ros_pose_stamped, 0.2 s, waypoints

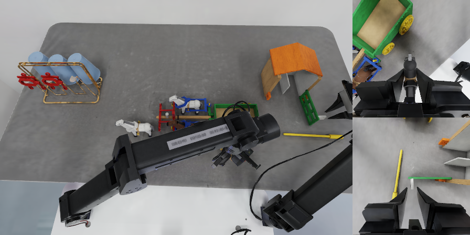R 331 -535 80, 2 37 -93, 99 9 5, 23. L 188 -173 89, 11 -13 -98, -73 -68 1, 28. Camera 3 -16 717, 43 3 -90, 3 -100 -2
right_pose: {position: {x: 0.3313, y: -0.5345, z: 0.0803}, orientation: {x: -0.658, y: -0.728, z: -0.147, w: 0.122}}
right_gripper: {position: 0.0232}
left_pose: {position: {x: 0.1880, y: -0.1731, z: 0.0888}, orientation: {x: 0.914, y: -0.396, z: 0.078, w: 0.039}}
left_gripper: {position: 0.0279}

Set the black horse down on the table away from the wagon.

right_pose: {position: {x: 0.3312, y: -0.5345, z: 0.0800}, orientation: {x: -0.658, y: -0.728, z: -0.147, w: 0.122}}
left_pose: {position: {x: 0.1897, y: -0.1803, z: 0.0842}, orientation: {x: 0.919, y: -0.382, z: 0.093, w: 0.036}}
left_gripper: {position: 0.0175}
